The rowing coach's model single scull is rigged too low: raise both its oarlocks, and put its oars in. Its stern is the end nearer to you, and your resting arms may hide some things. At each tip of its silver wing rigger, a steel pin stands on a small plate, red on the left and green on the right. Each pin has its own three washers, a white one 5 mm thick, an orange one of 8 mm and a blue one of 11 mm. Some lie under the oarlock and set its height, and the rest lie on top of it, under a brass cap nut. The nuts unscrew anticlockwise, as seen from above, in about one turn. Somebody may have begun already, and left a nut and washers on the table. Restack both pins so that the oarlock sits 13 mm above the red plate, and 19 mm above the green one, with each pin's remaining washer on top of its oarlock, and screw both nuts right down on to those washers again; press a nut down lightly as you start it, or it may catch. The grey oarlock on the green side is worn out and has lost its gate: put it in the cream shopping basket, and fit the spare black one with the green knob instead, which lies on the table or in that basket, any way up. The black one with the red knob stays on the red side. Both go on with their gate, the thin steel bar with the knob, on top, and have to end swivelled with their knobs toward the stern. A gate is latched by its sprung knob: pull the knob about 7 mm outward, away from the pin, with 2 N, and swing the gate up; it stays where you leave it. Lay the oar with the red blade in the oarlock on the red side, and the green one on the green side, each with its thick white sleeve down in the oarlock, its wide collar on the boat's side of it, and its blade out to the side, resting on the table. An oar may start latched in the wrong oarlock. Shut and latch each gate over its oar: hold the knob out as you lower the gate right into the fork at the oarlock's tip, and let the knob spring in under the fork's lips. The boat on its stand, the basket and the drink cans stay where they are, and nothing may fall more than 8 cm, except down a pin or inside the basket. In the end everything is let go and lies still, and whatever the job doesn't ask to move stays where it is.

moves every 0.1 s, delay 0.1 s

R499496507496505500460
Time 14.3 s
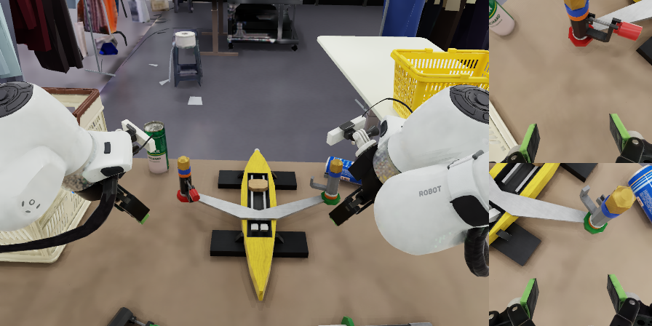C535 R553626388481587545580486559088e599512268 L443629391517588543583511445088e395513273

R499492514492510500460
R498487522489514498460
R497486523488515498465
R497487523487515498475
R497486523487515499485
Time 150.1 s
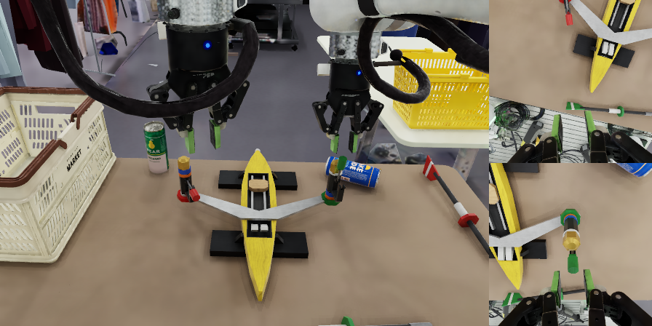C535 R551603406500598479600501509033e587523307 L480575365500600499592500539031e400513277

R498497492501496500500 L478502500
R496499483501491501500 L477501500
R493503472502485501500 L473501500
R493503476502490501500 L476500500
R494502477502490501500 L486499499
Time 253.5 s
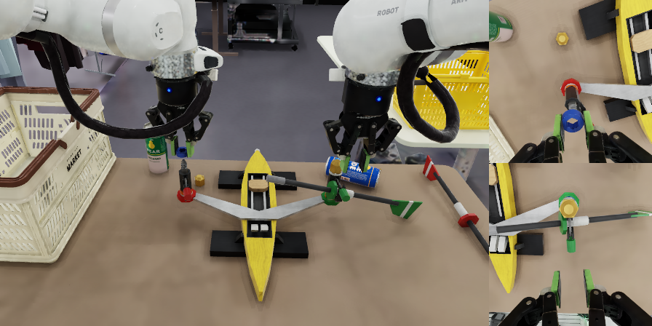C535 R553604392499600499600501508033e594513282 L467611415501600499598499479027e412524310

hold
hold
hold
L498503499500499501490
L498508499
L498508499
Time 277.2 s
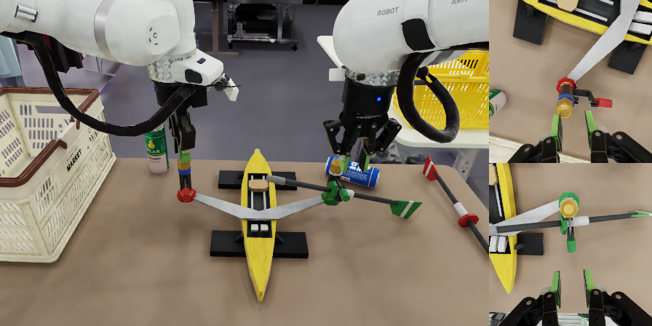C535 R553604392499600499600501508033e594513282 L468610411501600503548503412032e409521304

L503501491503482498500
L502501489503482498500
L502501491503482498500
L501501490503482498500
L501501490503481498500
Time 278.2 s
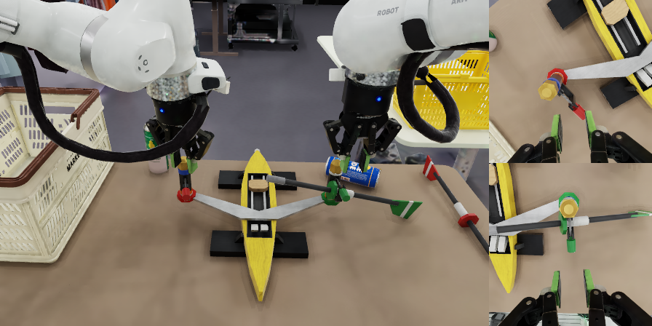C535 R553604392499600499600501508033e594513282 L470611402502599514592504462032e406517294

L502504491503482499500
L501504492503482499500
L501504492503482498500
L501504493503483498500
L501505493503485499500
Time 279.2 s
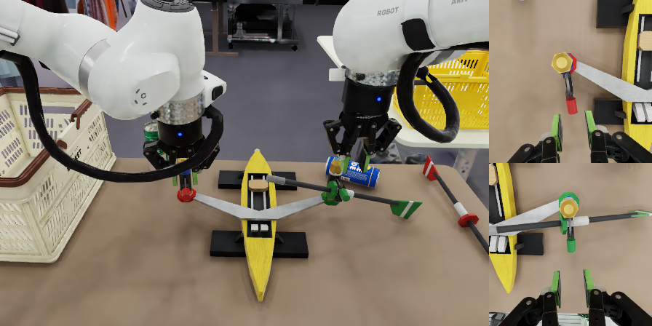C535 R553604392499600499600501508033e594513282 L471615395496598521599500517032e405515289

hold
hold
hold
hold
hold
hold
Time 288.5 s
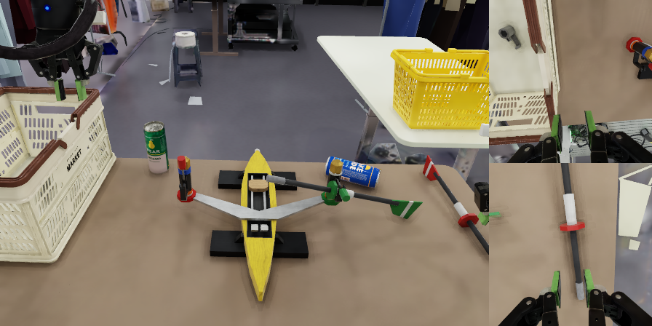C535 R626631386500599517600500499033e603512272 L417579411502598478600500505032e400521308

R508503500 L500499500
R507502500
R503502501
hold
hold
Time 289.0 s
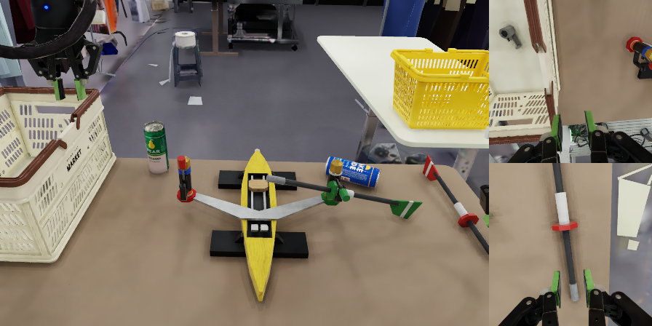C535 R629632386500599517600500499032e604512273 L417578411502598478600500505032e400521308

hold
hold
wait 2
R499510502501497500500
R497519504502494501500
R498517503501496501500
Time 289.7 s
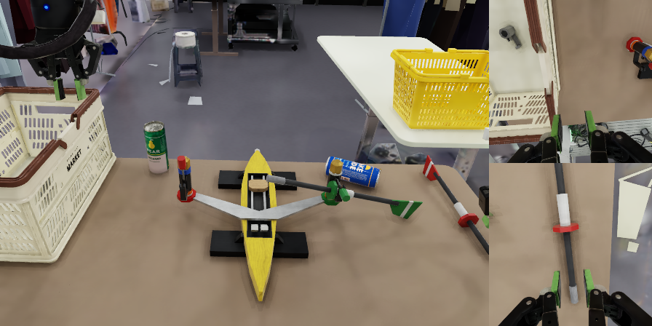C535 R628635387499598518600500503032e604512275 L417578411502598478600500505032e400521308

R499513502
R499509501500499500500
R499513501
R500512502
R500507501
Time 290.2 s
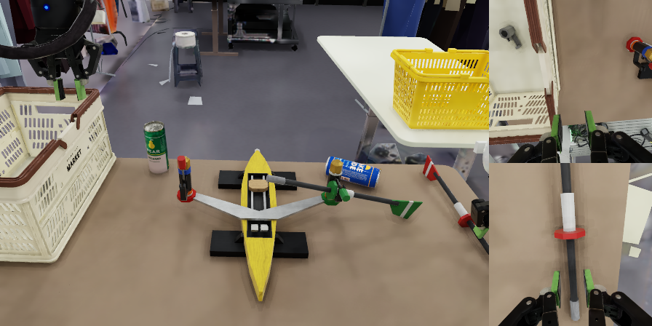C535 R628642388498598518600501505032e604513281 L417578411502598478600500505032e400521308

R499505500
R500506500
R500508500
R500506500
R499504500
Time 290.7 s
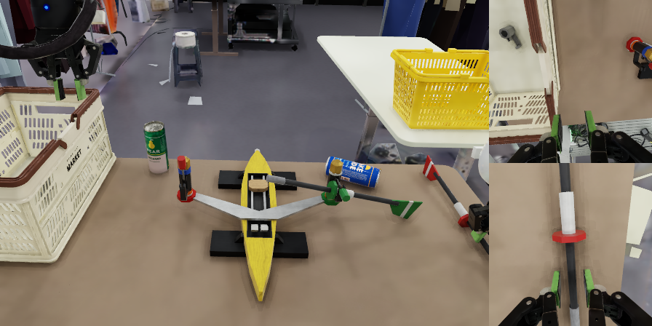C535 R628645388498598518600501505032e604513284 L417578411502598478600500505032e400521308

R500503500
R500502500500499500468
R500501500500499500468
R499499500501500500470
R500500500501500500481
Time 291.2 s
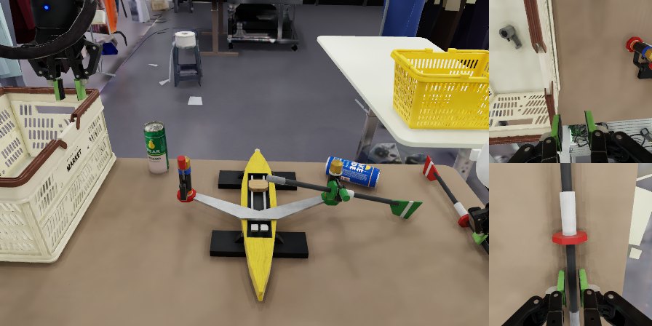C535 R628646388498598518600501506015e604514285 L417578411502598478600500505032e400521308

R500500499500500500490
R500500499500500500490
R500500499500500500490
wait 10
R500489500
R499479501
R490466501499497500490
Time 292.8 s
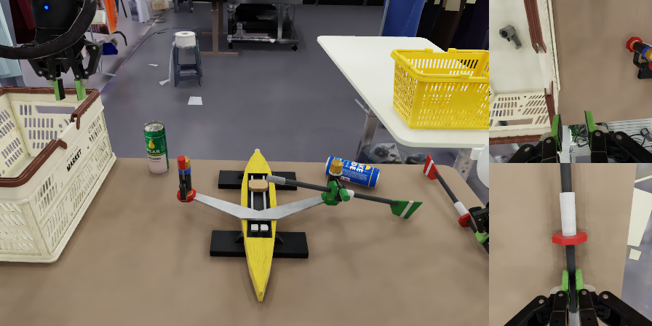C535 R628642388498598519600500506010e604513281 L417578411502598478600500505032e400521308

R483463501498494499490
R470461502498490498490
R464460502498488498490
R461459502497487498490
R463458502497488498490
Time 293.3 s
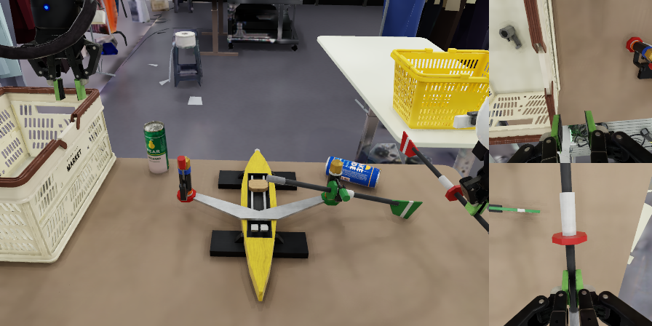C535 R613622390498599516597498525010e603512270 L417578411502598478600500505032e400521308

R464458503497488498490
R463459502497487498490
R462460502497487498490
R462461503498487497490
R465469502498489498490
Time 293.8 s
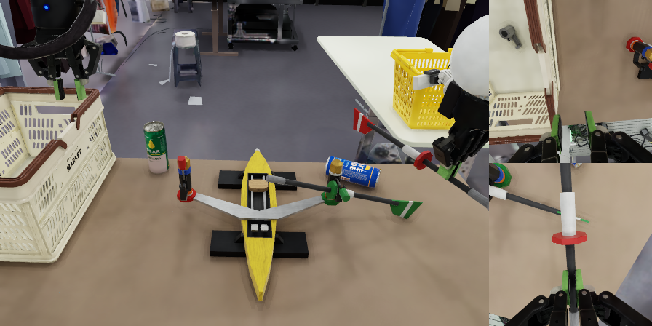C535 R593601391499599512588496547010e601512266 L417578411502598478600500505032e400521308

R468478502498491498490
R472485502498492499490
R468489504498491499490
R466491503498491498490
R464494503498492498490
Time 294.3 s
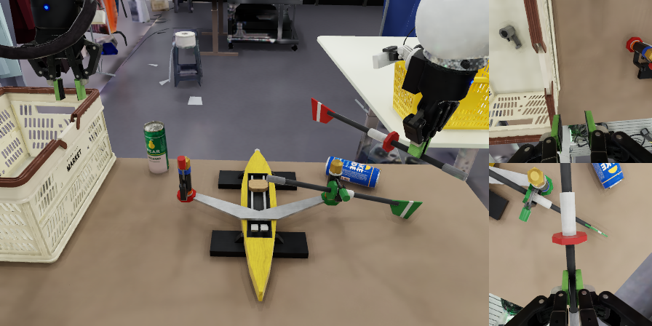C535 R577593393500600509579495562010e600512269 L417578411502598478600500505032e400521308

R465497503498492498490
R465498503498492499490
R464499504498492499490
R477499503499495499490
R478499503499495499490
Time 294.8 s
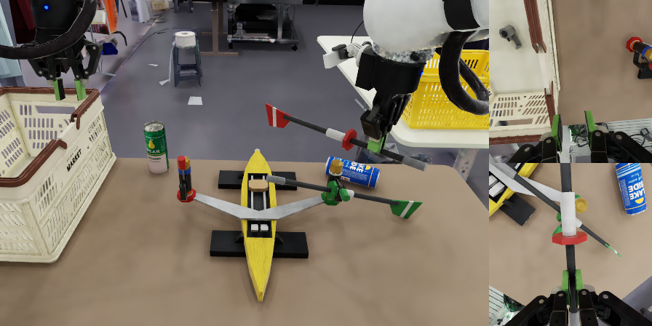C535 R559593394501600507569494572010e596512275 L417578411502598478600500505032e400521308

R473499502498493499490
R460499502498491499490
R474500503498495499490
R479498503499495499490
R473498502499493498490
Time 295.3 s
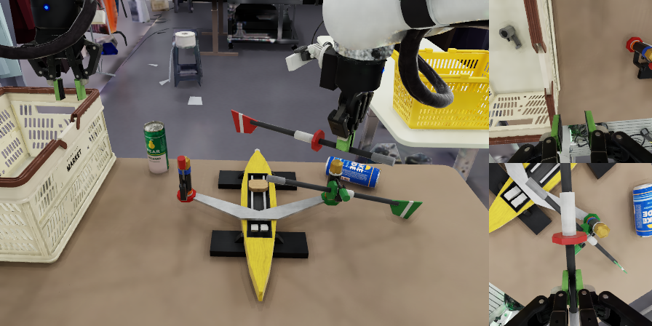C535 R547593395502600505560495580010e593513282 L417578411502598478600500505032e400521308

R460499503498491498490
R475501503498495499490
R479499504499496499490
R473498502499493499490
R459499501498491498490
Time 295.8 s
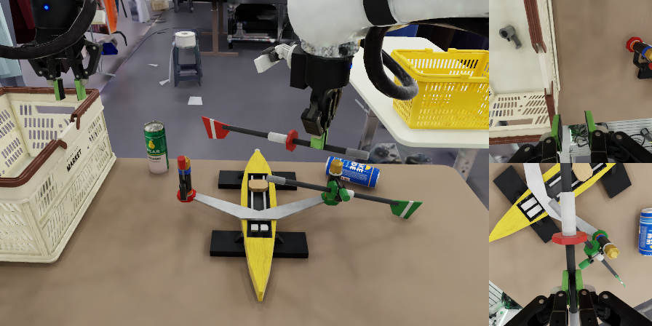C535 R533593396504600504551495586010e590515288 L417578411502598478600500505032e400521308

R476500503498495499490
R480498505499495499490
R473497502499493499490
R459499501498492498490
R475501503498495499490
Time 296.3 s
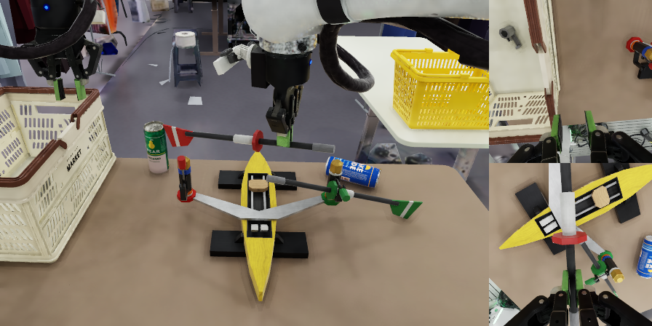C535 R515593397506600502537496593010e583519297 L417578411502598478600500505032e400521308

R479499504498495499490
R473497502499493499490
R459499501498492498490
R475501503499495499490
R480501505498495499490
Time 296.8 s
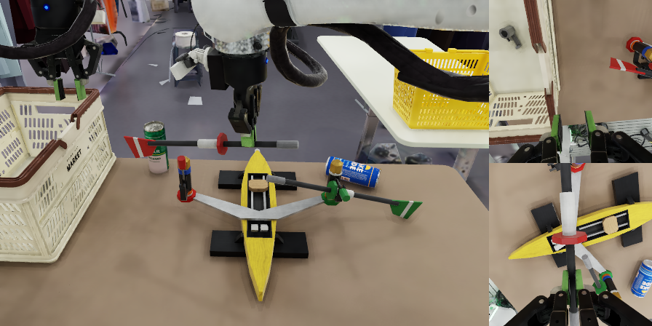C535 R501593398508600501527497596010e575526306 L417578411502598478600500505032e400521308

R474502503498492499490
R466505501498491498490
R472516503498491498490
R482519503498490499490
R486517502498492499490
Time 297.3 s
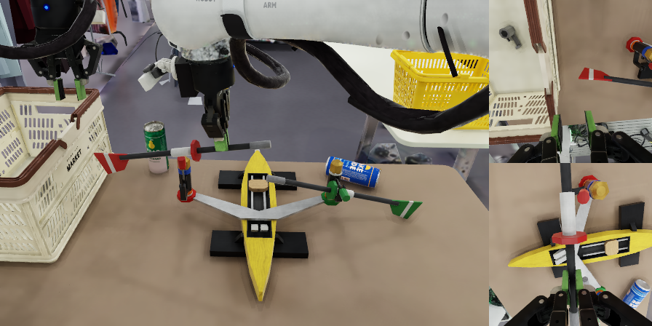C535 R489599400510599500510499599010e567533313 L417578411502598478600500505032e400521308

R491516501499495499490
R497513501499496500490
R499515501499496500490
R498513501500497500490
R498510500499497500490
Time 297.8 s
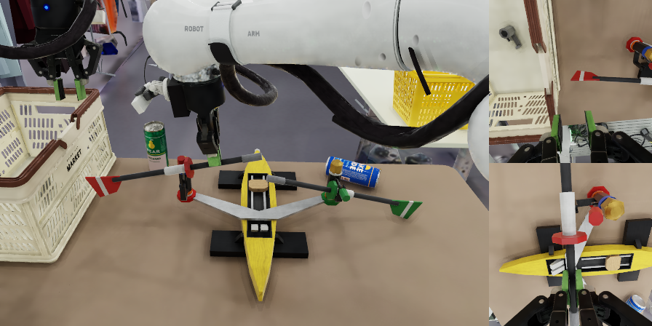C535 R487607400512599500502500600010e565537315 L417578411502598478600500505032e400521308

R498508500
R499507501499498500490
R499507501
R499507501500498500490
R498506500
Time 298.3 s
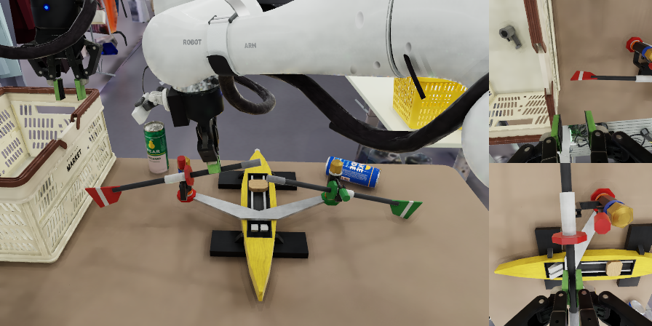C535 R486610400513599499499501600010e564537316 L417578411502598478600500505032e400521308

R499504500
hold
hold
hold
R500502507499500501490
R500505513499500502490
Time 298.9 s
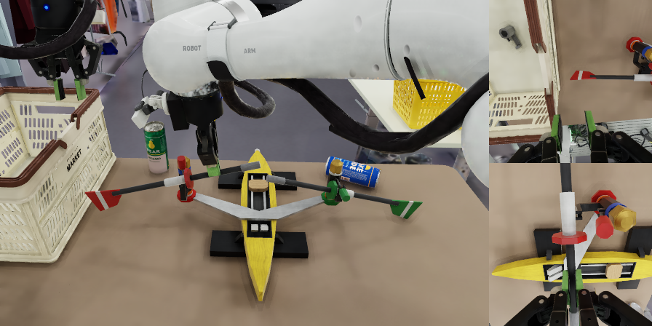C535 R486611400513599500498501600010e564538317 L417578411502598478600500505032e400521308

R500509517
R500511515499501502490
R498512511
R498514509
R498510504
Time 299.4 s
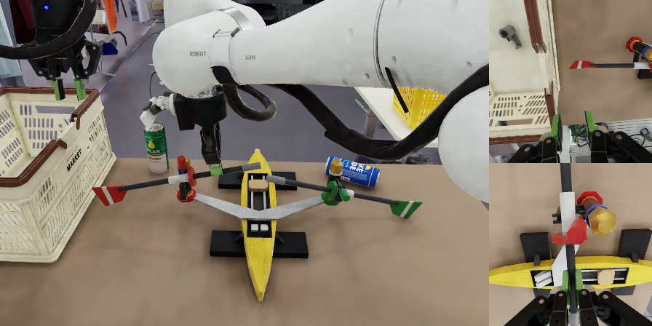C535 R487617407510599499499501600010e563542320 L417578411502598478600500505032e400521308

R498509502
R498508501
R498511501
R499509502
R499506501
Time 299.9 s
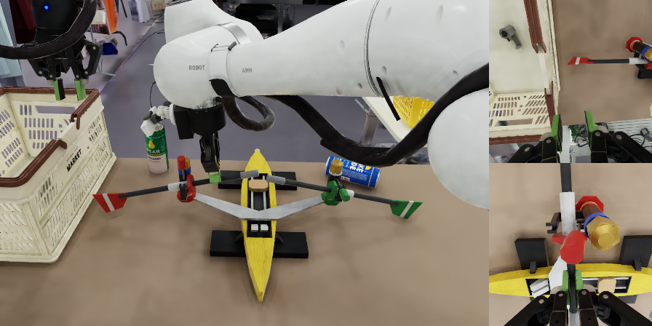C535 R486622408510599498499502600010e563544322 L417578411502598478600500505032e400521308

R499506501
R498508501
R499506501
R499503501
R499503500
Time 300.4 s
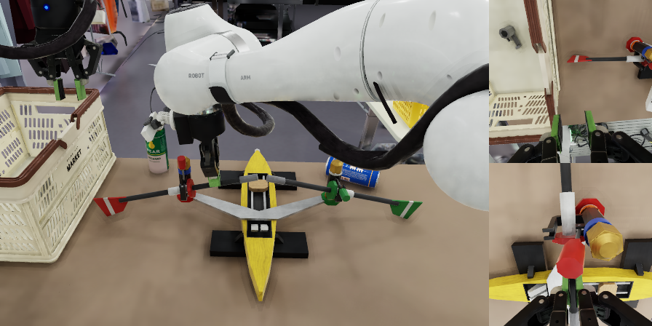C535 R485624408510599498499502600010e562545322 L417578411502598478600500505032e400521308

R500503500500500501517
R500502500500500501517
R501500500500500500517
R500499499500500500508
hold
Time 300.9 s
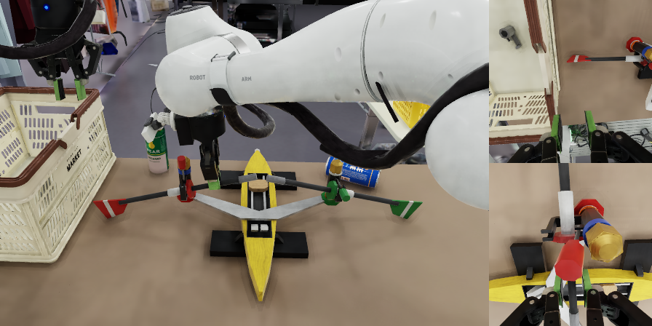C535 R485625408510600499499501600027e563544322 L417578411502598478600500505032e400521308

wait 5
R499490500
R499480500
R502471500
R505471500
R519481500 L510504500
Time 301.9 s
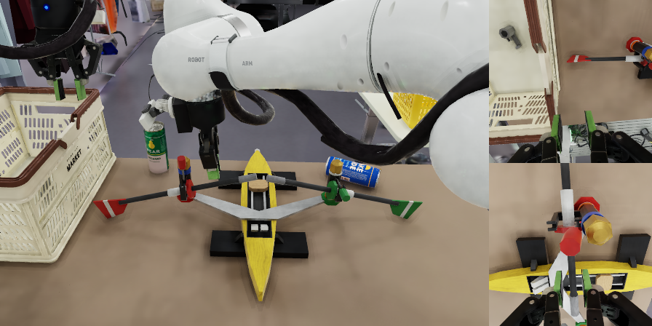C535 R486615408509600499499501600027e564542320 L417578411502598478600500505032e400521308

R531488500 L520509499
R528495499 L519509499
R524496499 L521511499
R524497498 L525511499
R533495500 L536516499500501500500
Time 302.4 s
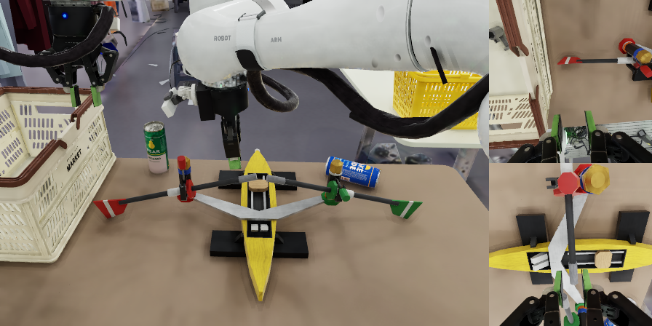C535 R499611408510599499499501600027e571534316 L428583410502598478600499505032e402521308

R525495500 L525512500
R521497498 L521510500
R524497499 L525510499
R534494500 L536515498
R525494500 L525513499
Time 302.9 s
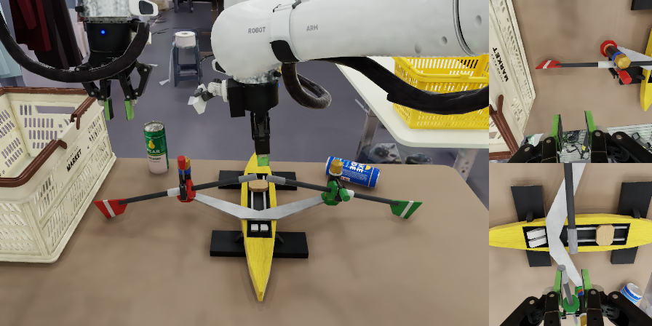C535 R515608408510600499499501600027e578527311 L444589409501598478600500504032e405523310

R519497498 L521511500500501500500
R520497499 L526511499
R528495500 L536515498
R520495500 L525511500
R512498499 L518508501
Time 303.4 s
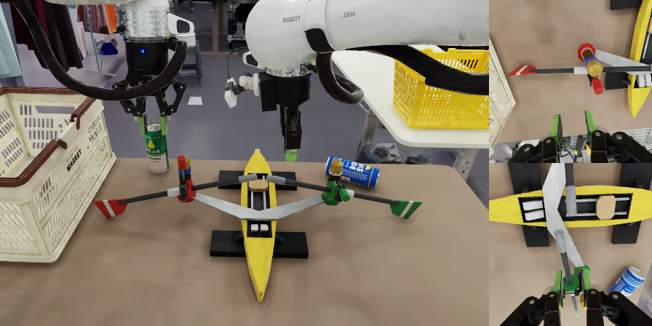C535 R526605407509600499499501600027e583523306 L457596408501597478600499503032e409525313

R508500500 L519507500
R511498500 L524510499
R508498500 L519509500500501501500
R505499499 L511504501
R504500500 L510503500
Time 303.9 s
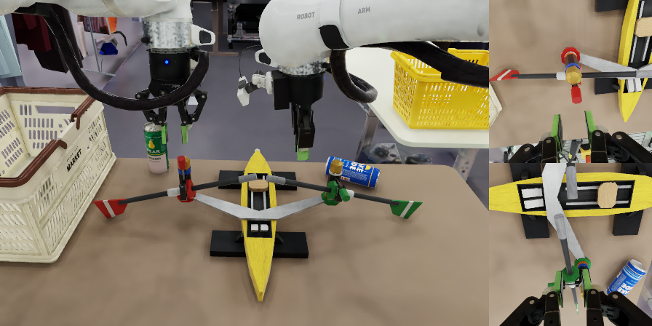C535 R530605407510600499499501600027e585521304 L466600408501597478600500502032e412527315

R505499500 L508503499
R503499500 L504502500
R503499500
R504499500
R507498501
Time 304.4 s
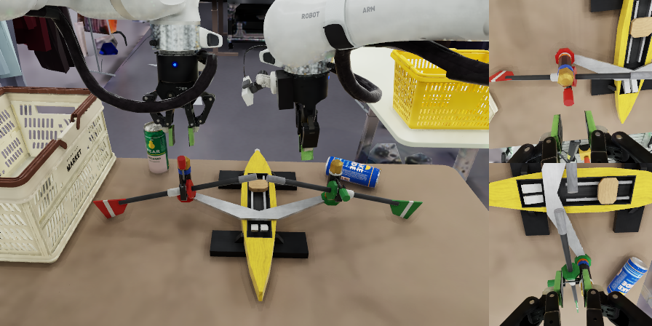C535 R533605407510600499499501600027e585521303 L468600408501597478600500502032e413528316

R505499500
R503500500
R502500500
hold
hold
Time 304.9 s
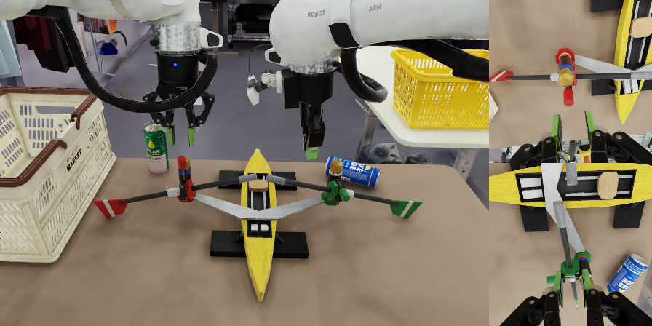C535 R535604407510600499499501600027e586520302 L468600408500597478600500502032e413528316

hold
hold
L498509500
L497516500
L498515500
L499511499
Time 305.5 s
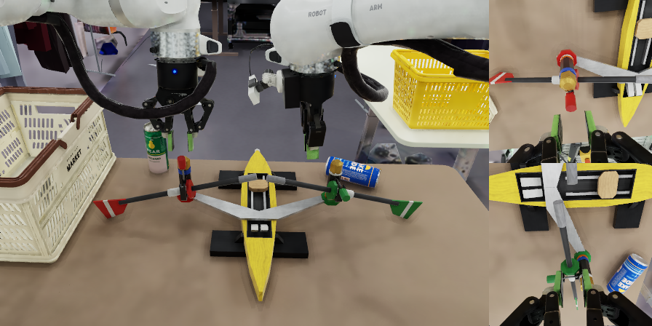C535 R535604407509600499499501600027e586520302 L467605408500597478600501502032e413528316

L499508499
L499511499
L499509499
L499505499
L499505499
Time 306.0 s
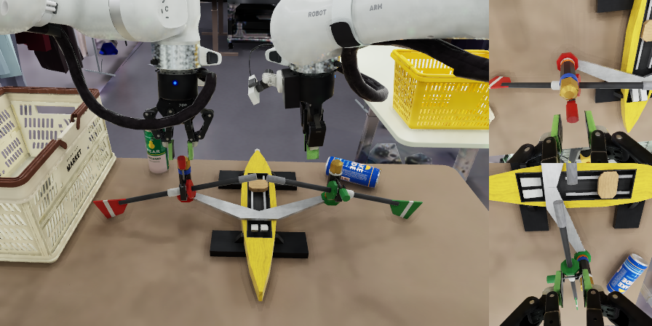C535 R535604407509600499499501600027e586520302 L467609408500597478600501502032e413528316

L500506499
L500505499
L500504499
L500503499
L500502499501500499468
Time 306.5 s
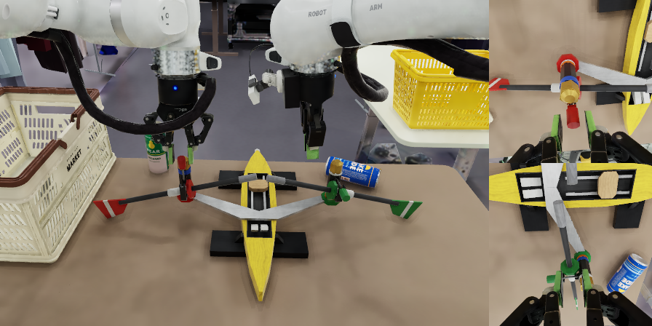C535 R535604407509600499499501600027e586520302 L467611408500597478600501502032e413528316

L500501499501500499468
L500499498500500499472
L500499498499501499481
L499500499499501499485
L500500499500500500485
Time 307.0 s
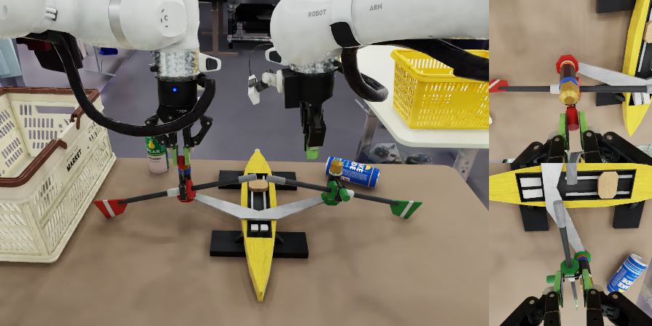C535 R535604407509600499499501600027e586520302 L467612408501598478600500502016e413527315

L500500499500500500485
hold
L500502492503500500490
L500504486506500500490
L501507480508500501490
L501510479508500501490
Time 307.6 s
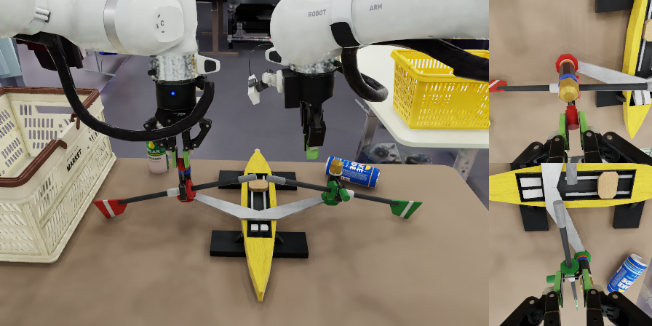C535 R535604407509600499499501600027e586520302 L467612404501599485600499502016e411523309

L500512481509500501490
L501512481510500500490
L500512481507500500490
L500513482504499500490
L500516486
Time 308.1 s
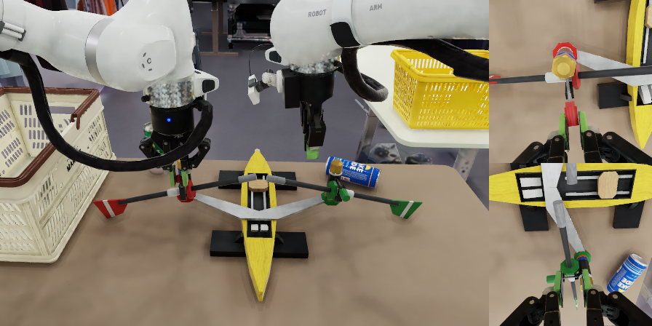C535 R535604407509600499499501600027e586520302 L467617395501600498600499502016e407518297

L500517487
L501516490
L501515492
L501510494
L501510495
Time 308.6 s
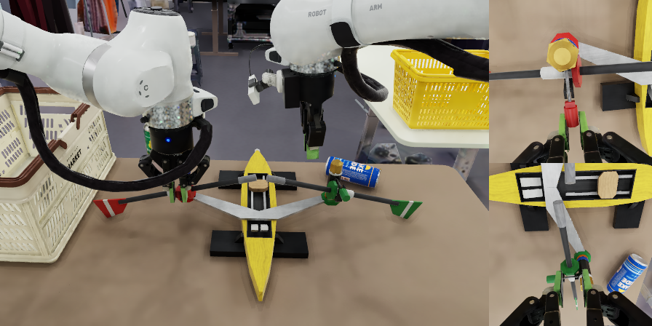C535 R535604407509600499499501600027e586520302 L467624393501600500600499502016e407517296

L501511495
L501510496
L501508496
L501506496
L501505499
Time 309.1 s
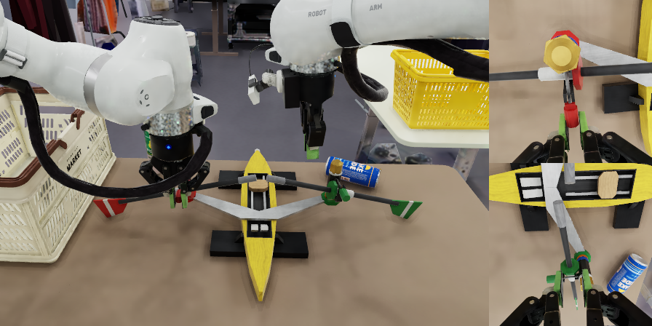C535 R535604407509600499499501600027e586520302 L467626392501600499600499502016e407518297

L501504503
L501504504
L501504505
L501504503
L501504502499501500517
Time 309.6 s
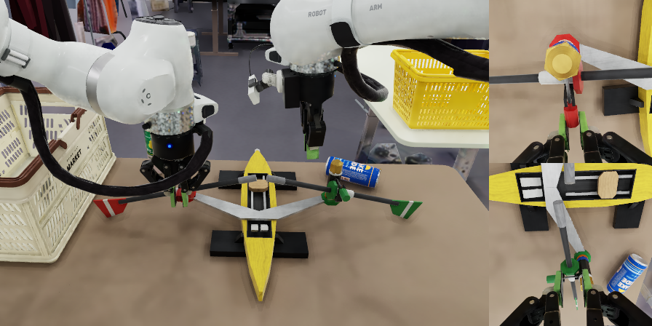C535 R535604407509600499499501600027e586520302 L467627394501600499600499503016e408518298

L501504501499501500517
L501504501500501500517
L501500502501500500508
L501499502
hold
